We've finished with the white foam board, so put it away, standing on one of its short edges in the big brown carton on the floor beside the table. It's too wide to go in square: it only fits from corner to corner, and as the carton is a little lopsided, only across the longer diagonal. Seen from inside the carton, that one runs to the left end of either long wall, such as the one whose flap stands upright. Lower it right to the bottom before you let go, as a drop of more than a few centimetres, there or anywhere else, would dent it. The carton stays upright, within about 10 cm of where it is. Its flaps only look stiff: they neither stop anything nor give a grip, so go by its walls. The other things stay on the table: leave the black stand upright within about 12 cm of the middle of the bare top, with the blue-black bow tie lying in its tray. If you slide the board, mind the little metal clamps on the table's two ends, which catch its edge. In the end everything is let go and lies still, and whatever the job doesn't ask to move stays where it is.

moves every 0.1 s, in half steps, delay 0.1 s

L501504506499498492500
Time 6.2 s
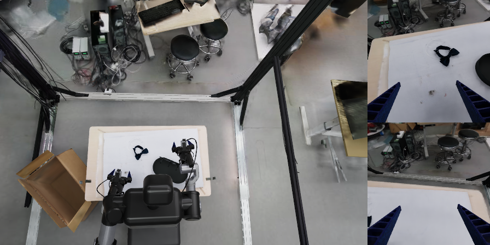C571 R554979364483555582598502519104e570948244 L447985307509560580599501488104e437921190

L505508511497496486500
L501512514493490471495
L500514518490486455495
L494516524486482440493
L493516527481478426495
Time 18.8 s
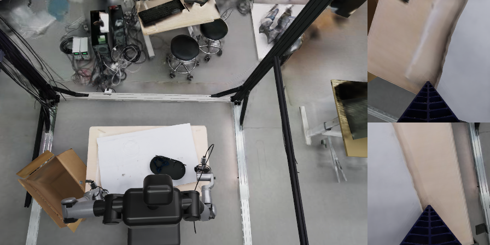C571 R603999325506590543600498491000e593940240 L407999263489599512583503555000e387908239

R474504582 L577502451499490492500
R474506582498496504500 L583502454499490492500
R470506580 L584500458501490492500
R468506577498496504500 L586500460501490492500
R467508571 L584500466501490492500
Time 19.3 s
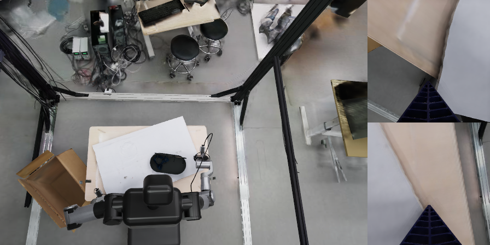C571 R601999347505590543600498493000e591940261 L420999250487599510578504562000e391913229

R465508569 L583500470501490492500e535528453
R464508561498496504500 L581500474501490492500e534526455
R463508553498496504500 L574498481503490492500
R466510539 L563498492503492492500
R469510531 L559498492503494492500
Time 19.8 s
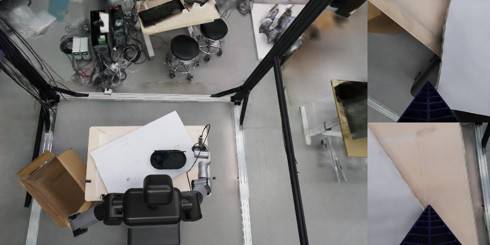C571 R597999366504590544600498495000e585936281 L433999242487599509573504568000e398918220

R486512519 L533498493503498494500
R503512512 L511498489501498494500
R517500512496496502500 L493490489503500492500
R525484516 L483480486505500492500
R511460515500488500514 L485474493509500489500
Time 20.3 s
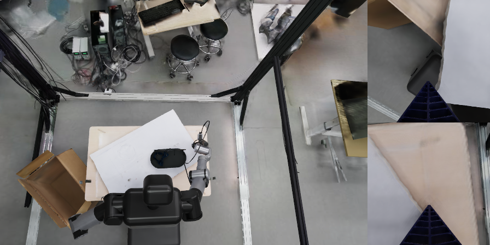C571 R598999372501591542600499498000e582929293 L436999239492599510572499569000e398916217

R490458499498482500508 L496482500507500491500
R475442486498470498500 L498482502507498489500
R461414488498458496500 L505472509514498481514
R455394490498450496505 L502466502516500477508
R451390487498448496511 L506466503516500475514
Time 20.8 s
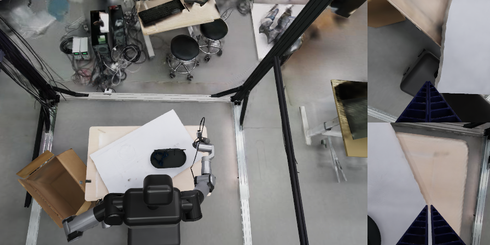C571 R593999371493592539597498523008e591931285 L435999238506598520571482568006e394906214

R455392486498448496510 L502470502516500477509
R451398483496448496511 L506470505516500477526
R449402485496448496507 L508472505514498477521
R441408486498448498510e510478519 L509474507516498477538
R439416482498450496507e504478522 L509476509516498479528
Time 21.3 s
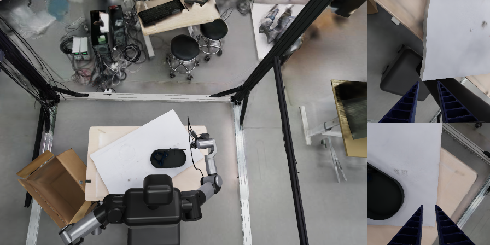C571 R581992366480594528575496566025e600925284 L439999240528590534564456563042e397896203

R432428479498450496510 L505482509514498483539
R426438479496448496507 L507486511511498485526
R418456474496448496510 L505490509509498489529
R414466472496448496507 L505492507509498491517
R401486464496448498510e485478535 L502496504505498494509e500504500
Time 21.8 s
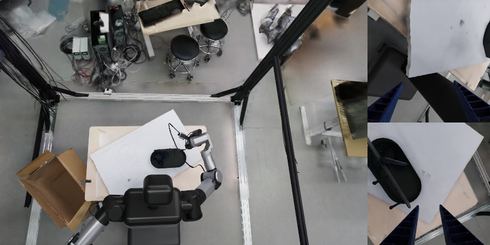C571 R563976360474595514538497593041e598920291 L443999241541580544556440558098e407896193

R395496466496448498508e480476536 L496500504e491500507
R411516467496452496509
R418526470496458496506
R444528477496472498505
R461522484498480498500e490482519
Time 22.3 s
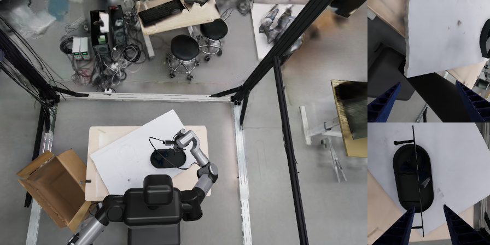C571 R540979352474596500497499600054e592918299 L443999241542579545554438557102e407896193

R480512494500490498500e503480514
R496504498
hold
hold
R495514491498502502500 L500522504502500500500
R490528483 L501544506504502498500
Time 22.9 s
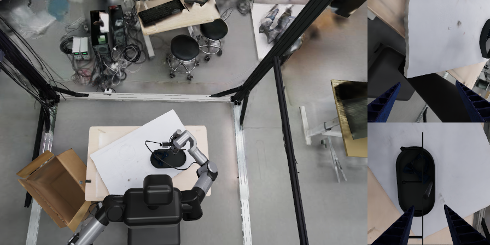C571 R536981351474597498491500600056e590916301 L442999242542579545554438557102e408899193

R488542483 L507566507507502493500
R485546491e496506498 L505582509507502491500
R488544495e496504500 L514576517511500489500
R494536497 L524560526515500485500
R494520499500500500460 L529542533514500483500
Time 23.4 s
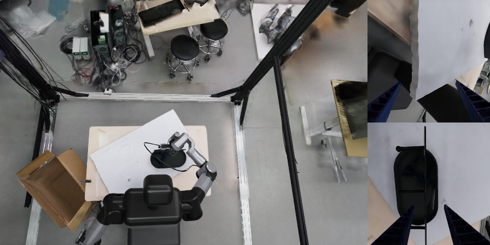C571 R533991349474597498492500600056e589918300 L446999246549571551550429550102e416918198

R496508496498500500460 L529530537513500487500
R498502496500500500460 L531518537511500489500
R498502498500500502477 L531514533509498491500
R498500498500500502484 L527510529507500493500
R498500498500500502484e508488505 L526508527505500494500
